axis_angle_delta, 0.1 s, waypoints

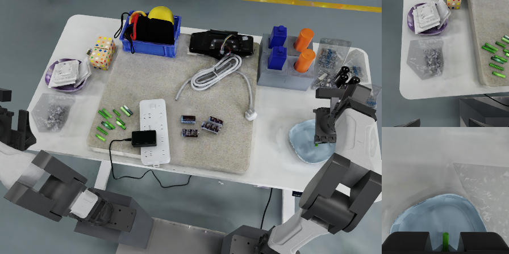R 362 -355 37, 32 3 -95, 15 -99 2, 6. L 115 467 173, 56 -1 -83, 1 -100 1, 73. Camera -59 -45 873, 41 10 -91, 23 -97 0

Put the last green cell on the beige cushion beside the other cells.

right position: -3.7 1.0 6.6; rotation: -0.25 -0.97 0.00 1.8; gripper: 0.0
left position: 0.0 0.0 -0.1; rotation: -0.52 0.26 0.81 0.2
